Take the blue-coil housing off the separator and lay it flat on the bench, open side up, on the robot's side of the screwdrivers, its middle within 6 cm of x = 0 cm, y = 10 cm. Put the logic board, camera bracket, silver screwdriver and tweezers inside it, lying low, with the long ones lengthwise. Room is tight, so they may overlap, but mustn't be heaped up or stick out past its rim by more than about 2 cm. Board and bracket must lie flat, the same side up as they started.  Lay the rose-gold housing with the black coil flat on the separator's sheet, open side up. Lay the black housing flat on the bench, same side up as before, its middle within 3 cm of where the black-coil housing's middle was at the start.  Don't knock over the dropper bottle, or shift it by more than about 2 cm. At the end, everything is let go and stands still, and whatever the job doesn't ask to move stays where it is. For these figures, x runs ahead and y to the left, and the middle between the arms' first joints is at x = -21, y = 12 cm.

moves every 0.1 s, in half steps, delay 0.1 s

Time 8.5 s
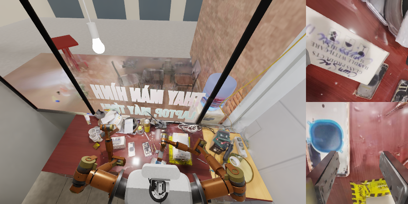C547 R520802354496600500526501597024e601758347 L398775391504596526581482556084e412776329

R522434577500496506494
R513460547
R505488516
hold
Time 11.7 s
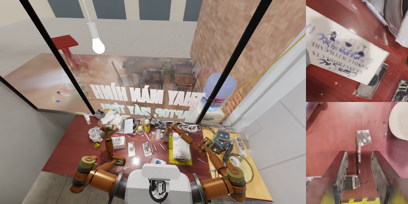C547 R532823396487599502517500599019e611758348 L398775391504596526581482556084e412776329

R500504500
R500504500
R500504500
R500504500
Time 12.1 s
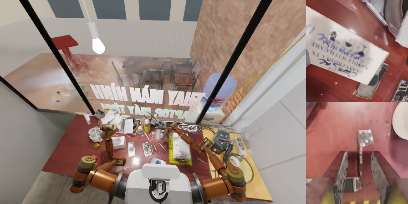C547 R532824396487599502517500599019e611759347 L398775391504596526581482556084e412776329

R500504500
R500504500e495510488
R500504500e493510488
R500504498
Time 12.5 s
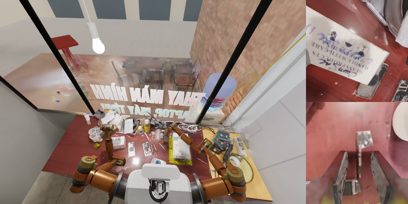C547 R532825396487599502516500599019e610760346 L398775391504596526581482556084e412776329

hold
hold
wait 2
R500500500500498500481
R500502500500498500481
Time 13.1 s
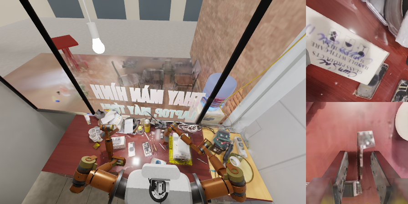C547 R532825396487599502516500599004e610760345 L398775391504596526581482556084e412776329

hold
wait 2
R498470494500496500497
R493438488500492500497
R487430477500484502497
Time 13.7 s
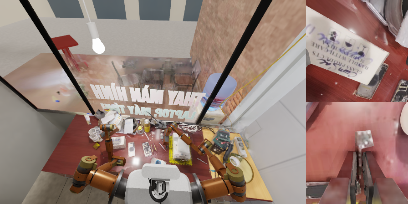C547 R531818393487599500511501599004e610759346 L398775391504596526581482556084e412776329

R480434467500478502497
R489464479500486500497
R498492492
hold
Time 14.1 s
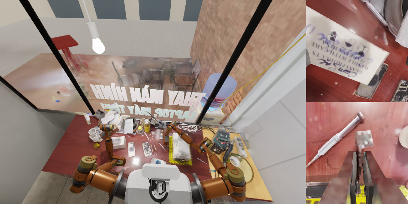C547 R529811390486599499503501600004e610758348 L398775391504596526581482556084e412776329

hold
hold
R477502473502486500497e490502499
R423510400502452500497e464506496
R378518316500418500497e435508491
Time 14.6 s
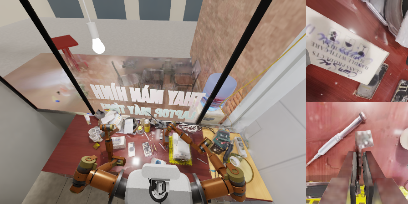C547 R523813382487599498489500599004e606758347 L398775391504596526581482556084e412776329

R375522266500400500497e423508486
R410520274500406500497e429504486
R454512344498436500497e453502490
R483504435498474500497e480500495
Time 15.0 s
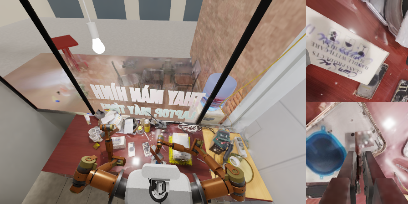C547 R503816338490599489432501573004e594759345 L398775391504596526581482556084e412776329

R497500490
hold
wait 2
R496512506
R495522510
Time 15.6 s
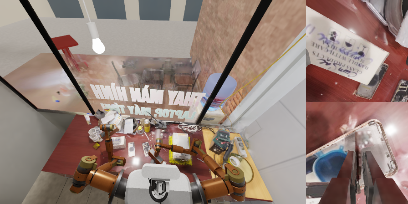C547 R503818338491599489430501572004e592760344 L398775391504596526581482556084e412776329

R496516508e494524470
R498518502e496530462
R500526496
R500520498
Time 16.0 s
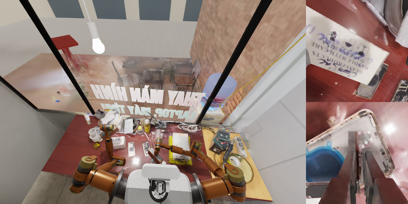C547 R502821340491599490430501572004e592763341 L398775391504596526581482556084e412776329

R500512498
R500510500e499514480
R500506500500500500514e499514482
R500502498500502500511
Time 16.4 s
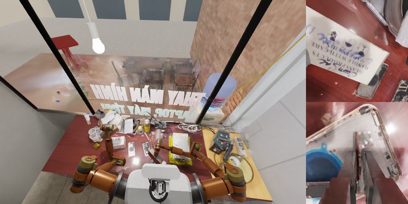C547 R502824339491599490430501572011e592764338 L398775391504596526581482556084e412776329

hold
hold
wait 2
R500470500500502502500
R500438500500506502500
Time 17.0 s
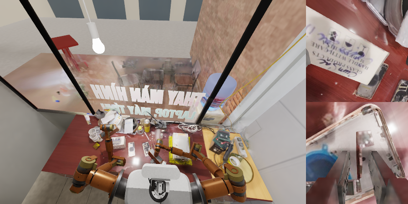C547 R503822339491599490431501572015e592765338 L398775391504596526581482556084e412776329

R500426498500514502507
R498426502500520504507
R498458502500512504500
R500490500
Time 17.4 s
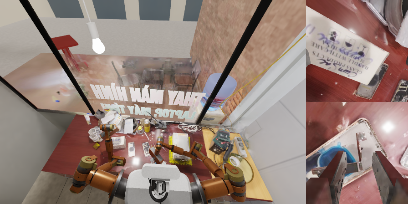C547 R502808339486599491439499579022e591763339 L398775391504596526581482556084e412776329

hold
hold
hold
R496502508500506500500e498498502
R484506535500520502500e496494506
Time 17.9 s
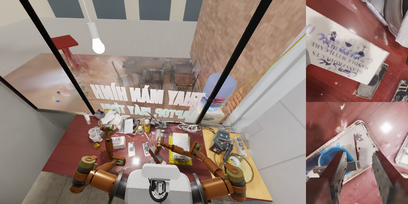C547 R502808339487599491440499580022e591763340 L398775391504596526581482556084e412776329

R472512570500540506500e497492510
R465516600500558508500e497490512
R465518626501572512500e495486514
R470520646501578514500e495484516
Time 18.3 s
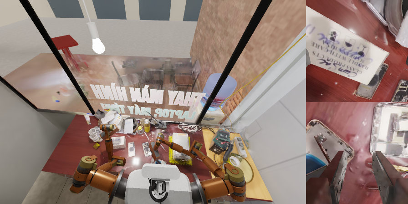C547 R495812358479598498477497597022e590761342 L398775391504596526581482556084e412776329

R480522657501582514500e493482518
R491522661501582516500e493482518
R502520656501576516500e495482516
R514518641501570516500e495484516
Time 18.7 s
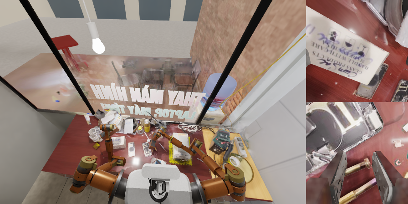C547 R493817395471594516543498590022e589757346 L398775391504596526581482556084e412776329

R518514617503558514500e497486514
R517510587503542510500e497488510
R511504552500524506500e496492506
R505502520500510502500e498498502
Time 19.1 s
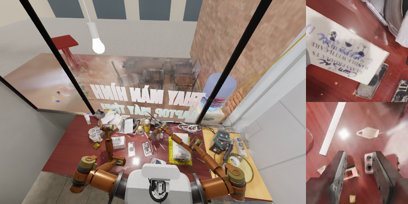C547 R496819411471592525565500576022e589755347 L398775391504596526581482556084e412776329

hold
hold
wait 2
R502506500
R504514500500498500500
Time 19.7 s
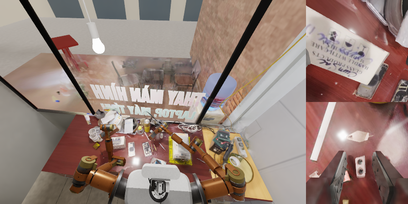C547 R496819412471592526566500575022e589755348 L398775391504596526581482556084e412776329

R504522500
R502526500
R500520500
R500512500
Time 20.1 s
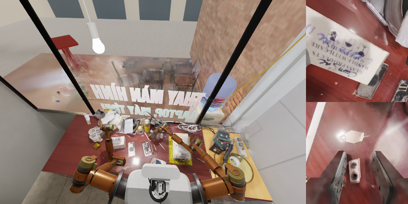C547 R497823413471592526566500575022e588756347 L398775391504596526581482556084e412776329

R500510500
R500506500500500500485e493508490
R500502498500500500485e493506490
hold
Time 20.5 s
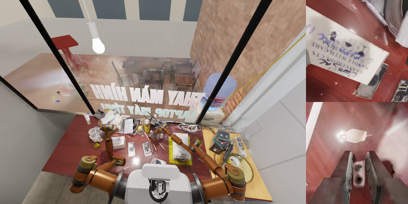C547 R497824413470592526566500575009e588757346 L398775391504596526581482556084e412776329

hold
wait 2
R507464482500498500500
R514428465500496500500
R521422445500492500500
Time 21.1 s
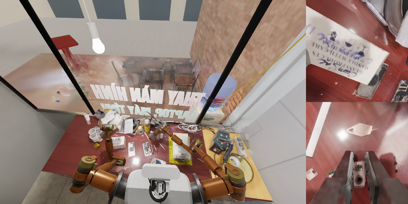C547 R498818408470592525564500577009e591758345 L398775391504596526581482556084e412776329

R528430432500492500500
R530436426500492500500
R530434426500490500500
R530434428500490500500
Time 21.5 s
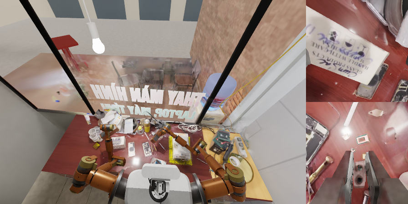C547 R504801391469592523558499582009e600761344 L398775391504596526581482556084e412776329

R528434428500492500500e519516483
R516462459e507514486
R505492488
hold
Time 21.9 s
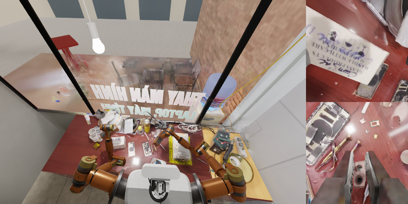C547 R507794384468592522556500583009e603762343 L398775391504596526581482556084e412776329

hold
R502502492502498500500e508500500
R506514472506496500500e530502500
R517530439510494499500e556504501
R529548402510490499500e578502500
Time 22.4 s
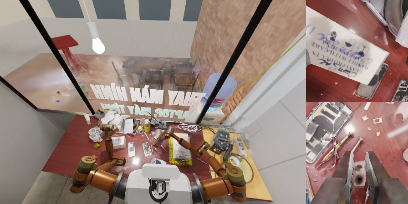C547 R509797378468591525554496584009e609762343 L398775391504596526581482556084e412776329

R543564370504486500500e590500497
R558572349498484500500e592496493
R566570346492484498500e586494491
R565556364490488499500e568492492
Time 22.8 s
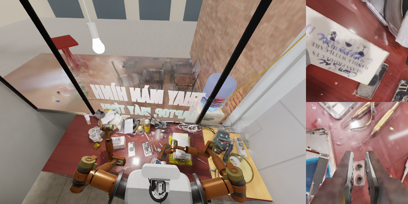C547 R521812344465592519544498590009e626762342 L398775391504596526581482556084e412776329

R545534413492492498500e544494496
R520512467e518496499
R504502494
hold
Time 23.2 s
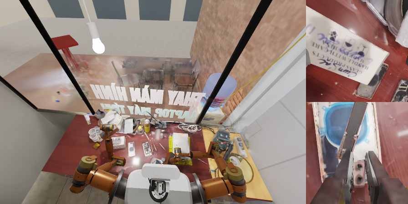C547 R525816336465592515541500591009e632761341 L398775391504596526581482556084e412776329

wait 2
R500512502
R500524504
R500518502e505534452
R500518500e505544438
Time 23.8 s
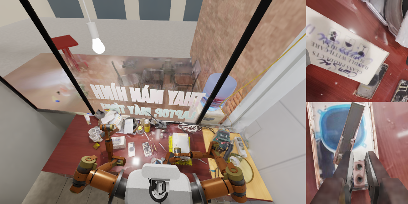C547 R525818338465592517541499591009e632763338 L398775391504596526581482556084e412776329

R504528496
R502520496
R500510500e500524460
R500510500e499530452
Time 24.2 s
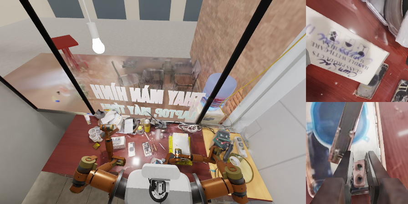C547 R525822338465592517542500591009e634769329 L398775391504596526581482556084e412776329

R500508496500502500508
R500504498500502500508
hold
hold
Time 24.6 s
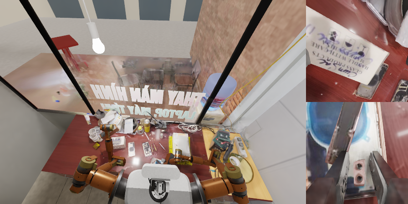C547 R525823337465592516542500591017e632771327 L398775391504596526581482556084e412776329

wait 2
R499466516500506498500
R500434534498512498500
R499430558496520496506
R500442574496526494506
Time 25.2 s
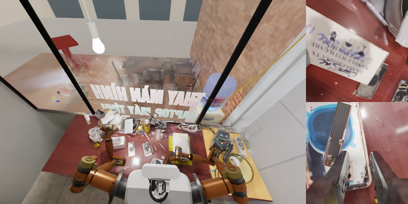C547 R526812345470594518552501585021e629769331 L398775391504596526581482556084e412776329

R498468546498516496500
R499490512
hold
hold
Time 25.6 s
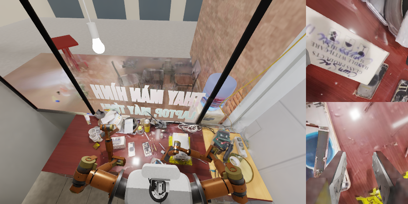C547 R525808350471594520556500583022e625767335 L398775391504596526581482556084e412776329

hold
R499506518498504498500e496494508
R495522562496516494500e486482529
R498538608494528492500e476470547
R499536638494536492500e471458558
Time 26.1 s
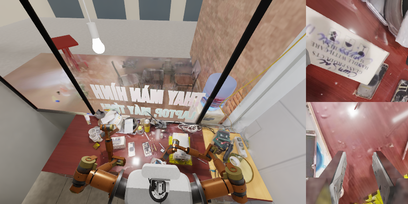C547 R525814361477595519565501576022e623764339 L398775391504596526581482556084e412776329

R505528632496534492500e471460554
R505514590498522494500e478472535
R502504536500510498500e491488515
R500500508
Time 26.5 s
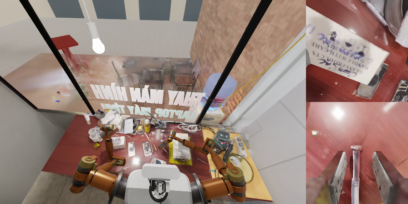C547 R526817381484597521578499563022e619759347 L398775391504596526581482556084e412776329

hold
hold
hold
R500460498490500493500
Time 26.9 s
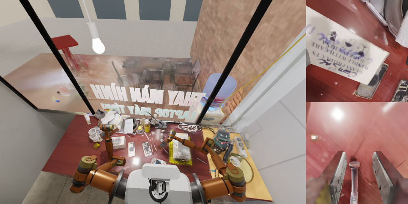C547 R526817381484597521578499563022e617757349 L398775391504596526581482556084e412776329

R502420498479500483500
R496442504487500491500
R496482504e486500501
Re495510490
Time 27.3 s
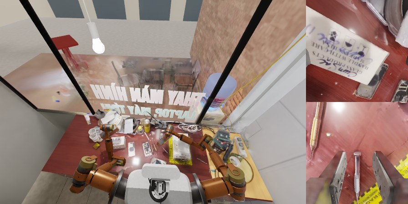C547 R526807380491599512578500563022e612753353 L398775391504596526581482556084e412776329

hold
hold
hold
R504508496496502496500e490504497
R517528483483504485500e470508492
